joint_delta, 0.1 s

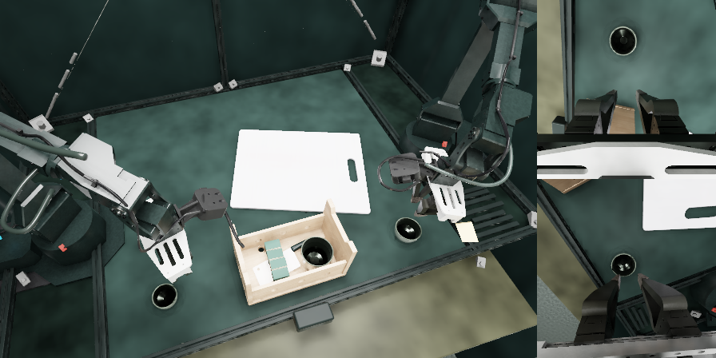R joints 49 -11 28 -8 73 74, -211 -261 119, 9 15 -98, 93 -36 2, 28. L joints -38 -13 31 2 68 -52, -179 229 130, -1 -9 -100, 98 21 -3, 26. Camera -461 150 705, 56 -19 -81, -31 -95 1

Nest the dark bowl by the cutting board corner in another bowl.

R468495542553469443499 L474498560488474474501
